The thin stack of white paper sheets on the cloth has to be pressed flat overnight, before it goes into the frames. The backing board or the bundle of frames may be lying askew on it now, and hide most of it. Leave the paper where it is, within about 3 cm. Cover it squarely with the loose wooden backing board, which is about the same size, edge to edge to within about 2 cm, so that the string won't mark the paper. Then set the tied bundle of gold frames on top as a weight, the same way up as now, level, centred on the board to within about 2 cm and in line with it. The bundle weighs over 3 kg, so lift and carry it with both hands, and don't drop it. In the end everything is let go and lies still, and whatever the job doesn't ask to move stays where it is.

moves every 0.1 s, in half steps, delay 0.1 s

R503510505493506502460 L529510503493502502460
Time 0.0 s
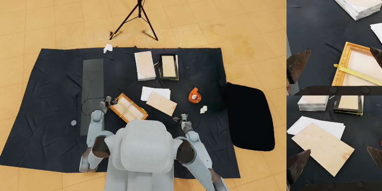C573 R590810303484558580598498521102e609719166 L433811344529558576593500464101e410753198

R504520508484510504460 L556520507486504504460
R502520513484512505460 L578518512484506504460
R498510512491506503460 L551508510491504503460
R499512510491506503464 L552508508491504503464
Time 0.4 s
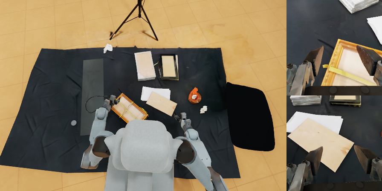C573 R591814304487565575599502515055e610722168 L442815345529566570593499463054e411755203

R503520509486510506477 L558518508486504504477e497516545
R504520516484512505491 L578516512484506504491e456500568
R501512511491508503500 L548510507491504503500
R498510512492508504500 L549514505490506505500
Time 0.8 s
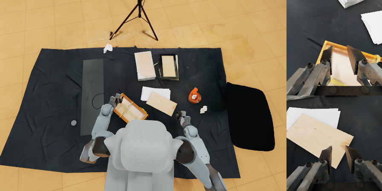C573 R591818306490572569600507507026e610727172 L454818347528573562592498461026e404755216

R501522509484512505500 L561524504484504504500
R504522514484512505500e518522537 L567526506482510509500e416446644
R502510513492506504500e528500532 L548520500489508507500e453464597
R504516508489506503500 L542516507491506508500
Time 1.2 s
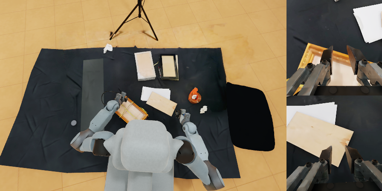C573 R592822307492578562599511499026e610731176 L464822348528579554591495460026e392748235

R504524508484510505500 L558526503484504505500
R504522516484512505500e519520546 L568524511484506505500e501476624
R503514511491508503500e536496540 L536514511492506506500
R503518509489504501500 L536518511492506506500
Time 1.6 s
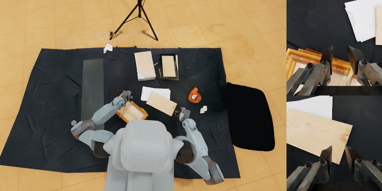C573 R593826309494584554599514491026e614735184 L477826349527585545590494457026e391744256

R503530505484510504500 L550528507486504506500
R504528514484512505500e513522546 L568528511484504505500e538482608
R501518511491508503500e531494541 L537518509492504506500e523478576
R509520511491506501500 L534520513492504506500
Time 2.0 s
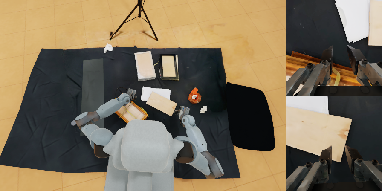C573 R594831311495589546597515482026e616737191 L487831350525590536589493455026e397742272

R503532505484508504500 L546534506486504506500
R505534512484512504500e511516552 L564534511484504505500e561484588
R501520511491506503500e524494543 L532522512492502506500e536476566
R508524509489504501500 L528524517494502506500
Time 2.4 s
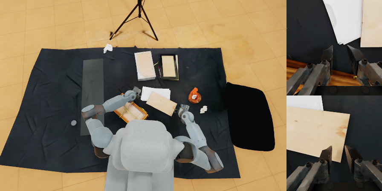C573 R594836312494593537596516475026e619739200 L498836351524593527588490454026e407740285

R506534508486510504500 L542538507487504507500
R503540511486512506500e511510554 L561540506484504505500e578478572
R506526508491506501500e522492544 L528524511490502505500e549468559
R510526507489506501500 L523524520494502506500
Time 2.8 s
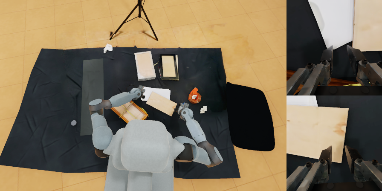C573 R594843313494595530593516468026e620741208 L508842351522596517588488453026e419738296

R505536506484508504500 L538538512487502507500
R505538510486510504500e501510551 L557540505486504506500e594472556
R506526508491506501500 L524528516494502506500
R509522505492506500500 L511524520496500507500
